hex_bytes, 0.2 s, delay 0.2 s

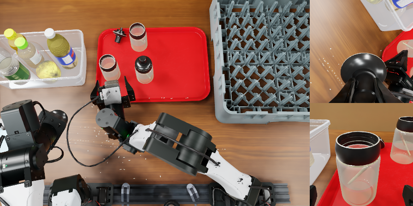R -158 813 341, -17 14 98, 99 2 17, 90. L -287 695 174, -11 83 54, 54 -41 73, 21. Camera 889, -2 95 31, 100 2 0

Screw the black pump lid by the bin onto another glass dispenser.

8077FC8038018038020A4801805802800800800FFF
